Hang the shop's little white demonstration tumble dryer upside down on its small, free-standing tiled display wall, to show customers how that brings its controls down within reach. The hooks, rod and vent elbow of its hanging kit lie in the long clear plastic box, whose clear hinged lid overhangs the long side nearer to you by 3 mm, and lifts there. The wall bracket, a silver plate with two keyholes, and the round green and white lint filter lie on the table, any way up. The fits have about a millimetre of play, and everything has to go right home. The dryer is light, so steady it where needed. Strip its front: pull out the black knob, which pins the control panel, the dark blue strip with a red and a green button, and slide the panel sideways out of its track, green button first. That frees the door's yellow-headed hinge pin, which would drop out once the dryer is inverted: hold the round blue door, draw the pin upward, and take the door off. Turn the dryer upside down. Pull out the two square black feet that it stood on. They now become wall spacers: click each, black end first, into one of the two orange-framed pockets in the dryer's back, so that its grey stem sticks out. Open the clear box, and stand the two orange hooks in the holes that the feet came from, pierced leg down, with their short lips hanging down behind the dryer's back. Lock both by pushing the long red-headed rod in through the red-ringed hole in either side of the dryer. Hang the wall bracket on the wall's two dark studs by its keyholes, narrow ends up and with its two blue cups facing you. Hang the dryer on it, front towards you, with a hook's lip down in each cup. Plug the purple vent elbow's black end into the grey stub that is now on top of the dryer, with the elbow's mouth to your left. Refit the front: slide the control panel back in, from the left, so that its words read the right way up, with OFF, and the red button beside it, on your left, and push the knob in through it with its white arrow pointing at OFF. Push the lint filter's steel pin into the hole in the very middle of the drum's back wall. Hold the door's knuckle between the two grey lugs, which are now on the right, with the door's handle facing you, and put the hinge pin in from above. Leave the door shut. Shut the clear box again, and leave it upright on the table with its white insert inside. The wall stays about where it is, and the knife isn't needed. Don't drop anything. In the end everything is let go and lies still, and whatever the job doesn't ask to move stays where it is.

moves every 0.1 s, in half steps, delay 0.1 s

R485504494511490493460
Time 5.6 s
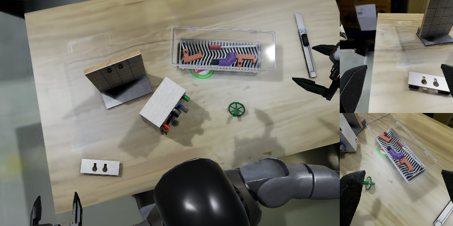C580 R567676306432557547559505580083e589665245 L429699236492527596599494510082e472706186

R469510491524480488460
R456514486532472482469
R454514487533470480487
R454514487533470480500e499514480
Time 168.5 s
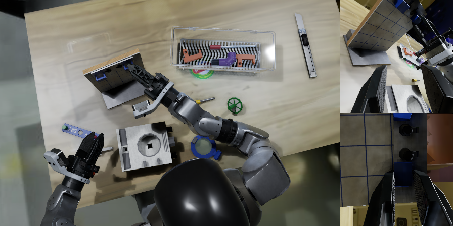C580 R469693312421495562504400496018e546708266 L451699272538514591568429482036e453703196

R502520501496502494490
R502518501496500494490
R503512499
R503510499
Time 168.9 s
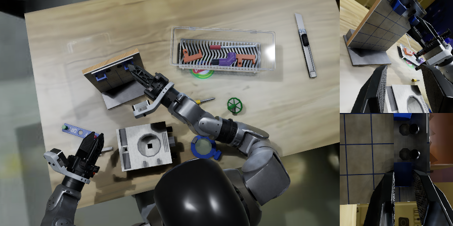C580 R469695312422497562502400498018e546708266 L451699272538514591568429482036e453703196

R502510501
R502508501
R502508501
R502508501
R502508501
R502508501
R502508501
R502508501
R502506501
R503504499
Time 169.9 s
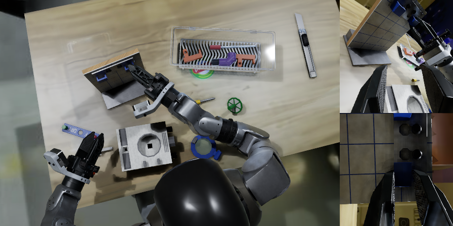C580 R469696312422498562501400498018e547708266 L451699272538514591568429482036e453703196

R503504499
R503504499
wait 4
R500502500498500499514
R500502500498500499512
R500502500498500499510
R498496499
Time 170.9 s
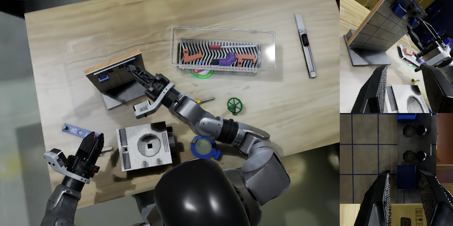C580 R470697312422500562500400500028e547708266 L451699272538514591568429482036e453703196

R498494499
R498494499
R498494499
R498494499
R498494499
R498494499
R498494499
R498496499
hold
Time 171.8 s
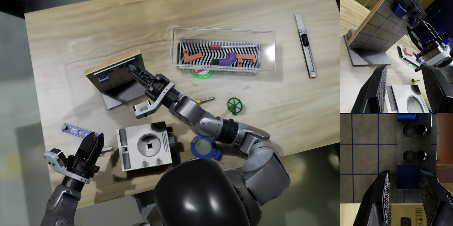C580 R470697312422500562500400500028e547708266 L451699272538514591568429482036e453703196

hold
R508496495 L500504500500504506500
R516496487 L500506500500508513500
R523494479 L497510501498510516500
R526492478 L499512502498510516500
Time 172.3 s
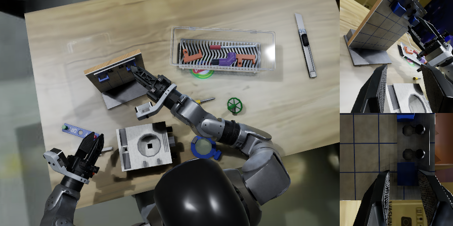C580 R471697311422500562500400500028e548708265 L451700272540515590571432480036e452703196

R519492484 L499510502498508510500
R519490484503494499540 L497510501498506510500
R522490481504490495540 L497508501501504509500
R526492476500484494540 L497508501500506511500
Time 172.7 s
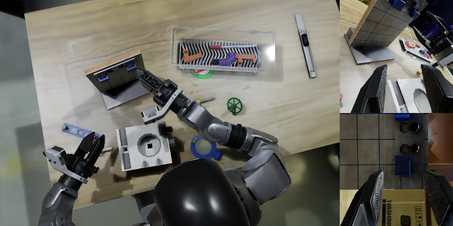C580 R475696308421500561500400499051e553708263 L451701272544518588574437477036e451701196

R517490477500486496522 L498508499501504509500
R511488483499476491509 L497512497500506513500
R506488485499466487500 L497512497501508513500
R507490488498458482500 L498514493502510518500
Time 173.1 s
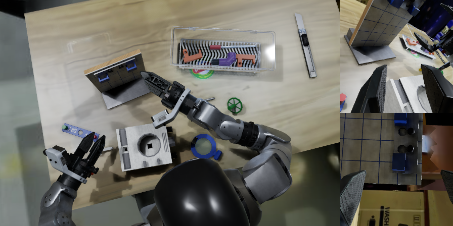C580 R478695305415504552494400498081e559704265 L451702272546520587576441473036e450700195

R504486484496458482500 L497516490503510516500
R506488485495460479500 L499518487504510517500
R507488488494462476500 L499518487504510517500
R507492488493462474500 L497518484506510517500
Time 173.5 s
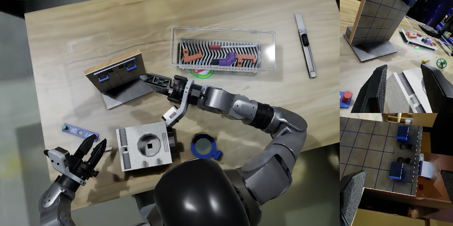C580 R479693302406516529482402496081e565694273 L452704270550521584579449466036e450699193

R507492488493464474500 L498516482506510517500
R508492484492466471500 L498518478508508518500
R510494485490468469500 L500516477509510516500
R509496482491470467500 L501516475511510515500
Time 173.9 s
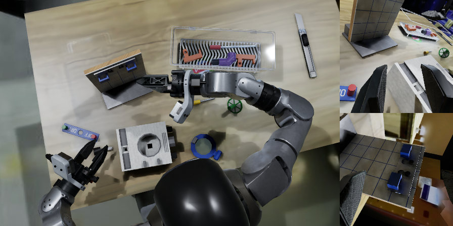C580 R479692299406533506466406492081e564686281 L452707266553522582581458459036e451698190

R509498482489472466500 L500516472511508515500
R508500490491484478500 L499514480507504511500
R507498492491488478500 L499512480507504509500
R506498489495488474500 L500510477509504510500
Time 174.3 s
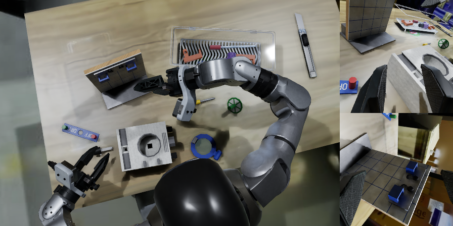C580 R480692295414550491451413489081e561679286 L453709262555520581582466453036e454698187

R504492491496488477500 L498512476507504509500
R502498488494490476500 L499510474509504510500
R501500485493490474500 L498510471509502510500
R499498485493492474500 L499512470509502510500
